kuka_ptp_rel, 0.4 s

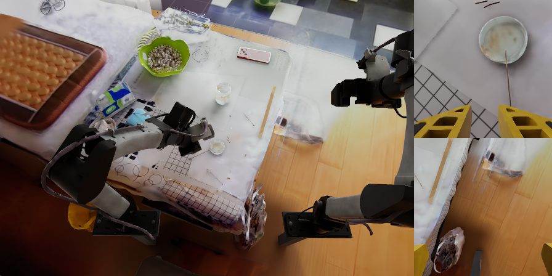R joints -14 78 98 -84 -6 -11, 274 -358 320, 46 1 -89, -1 -100 -1, 94. L joints -34 88 45 -17 11 34, 273 90 65, 30 -42 -85, -92 -36 -15, 20. Camera -159 45 849, 50 1 -87, 1 -100 0

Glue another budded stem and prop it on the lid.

R: GRIP(94.0)
L: PTP_REL {A1 0.65, A2 10.57, A3 15.18, A4 -9.88, A5 -5.81, A6 15.57}
L: GRIP(20.5)
